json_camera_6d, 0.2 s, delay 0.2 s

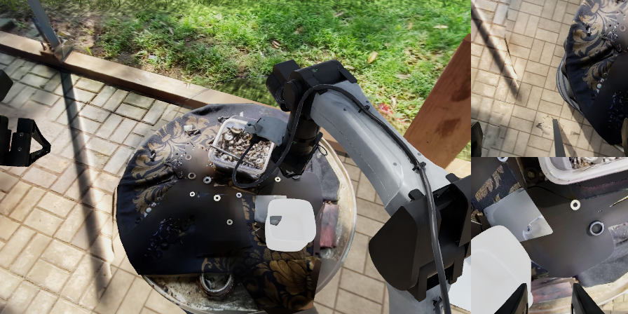R 117 23 652, -1 54 84, 53 -71 46, 32. L -354 -19 482, 4 8 100, 100 6 -4, 98. Camera 696, 0 -56 -83
{"right": {"position": [0.117, 0.023, 0.652], "rotation": [-0.846, -0.456, 0.275, 0.533, -0.711, 0.460], "gripper": 0.032}, "left": {"position": [-0.354, -0.019, 0.482], "rotation": [0.064, -0.995, 0.081, 0.997, 0.061, -0.044], "gripper": 0.098}}

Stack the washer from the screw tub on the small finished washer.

{"right": {"position": [0.156, 0.026, 0.688], "rotation": [-0.896, -0.359, 0.262, 0.444, -0.742, 0.502], "gripper": 0.033}, "left": {"position": [-0.354, -0.019, 0.482], "rotation": [0.064, -0.995, 0.080, 0.997, 0.061, -0.044], "gripper": 0.098}}
